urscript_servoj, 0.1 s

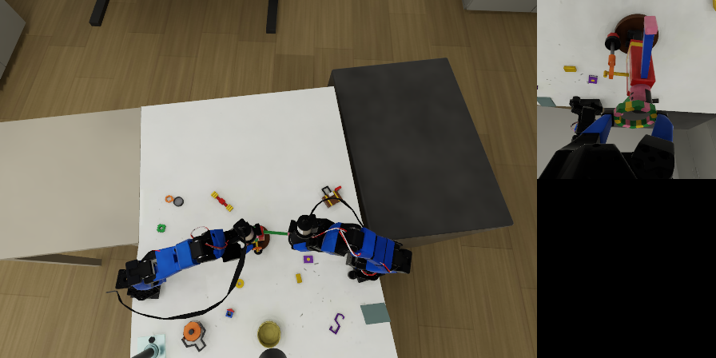R joints 33 -30 -4 86 93, 64 -114 204, 21 58 -78, 94 -35 -1, 35. L joints -20 10 -27 67 91, 76 9 162, 14 -62 -77, 98 21 1, 47. Camera -25 -43 894, 33 -1 -94, -8 -100 -1
servoj([0.5708, -0.5252, -0.0629, 1.5012, 1.6184]) # right
rq_move(177) # right
servoj([-0.3482, 0.1726, -0.4648, 1.1686, 1.5966]) # left
rq_move(150) # left

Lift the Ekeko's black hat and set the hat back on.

rq_move(188) # right
servoj([-0.3670, 0.2537, -0.5655, 1.1927, 1.5919]) # left
rq_move(161) # left
